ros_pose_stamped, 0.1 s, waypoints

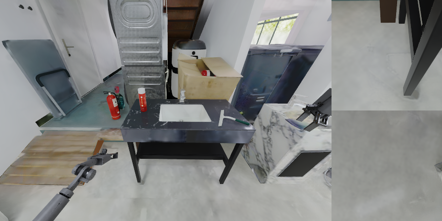R 524 -728 177, 9 17 -98, 88 -47 0, 81. L 617 413 -173, 77 -3 -64, -4 -100 1, 81. Base. Camera 55 -1 560, 85 0 -53, 0 -100 0
right_pose: {position: {x: 0.5238, y: -0.7276, z: 0.1771}, orientation: {x: -0.853, y: -0.513, z: -0.083, w: 0.049}}
right_gripper: {position: 0.0806}
left_pose: {position: {x: 0.6167, y: 0.4134, z: -0.1730}, orientation: {x: 0.906, y: -0.014, z: 0.423, w: 0.012}}
left_gripper: {position: 0.0806}
base: {forward: 0.0000, left: 0.0000, turn_left: 0.000}

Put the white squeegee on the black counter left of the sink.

right_pose: {position: {x: 0.5239, y: -0.7275, z: 0.1771}, orientation: {x: -0.853, y: -0.513, z: -0.083, w: 0.047}}
left_pose: {position: {x: 0.6169, y: 0.4137, z: -0.1728}, orientation: {x: 0.906, y: -0.014, z: 0.423, w: 0.012}}
base: {forward: 0.0131, left: 0.0073, turn_left: 0.000}
